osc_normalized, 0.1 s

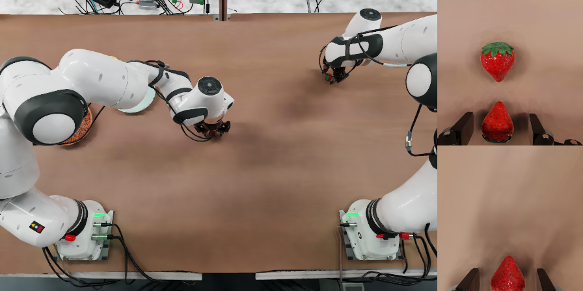R 618 -475 17, 0 -1 -100, -91 -42 0, 60. L 343 47 17, 0 -1 -100, 0 -100 1, 60. Camera -81 16 1024, 35 1 -94, 0 -100 -1

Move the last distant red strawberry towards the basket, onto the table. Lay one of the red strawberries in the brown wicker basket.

[0.000, 0.000, 0.000, 0.000, 0.000, 0.000, -0.33, 0.000, 0.000, 0.000, 0.000, 0.000, 0.000, -0.35]
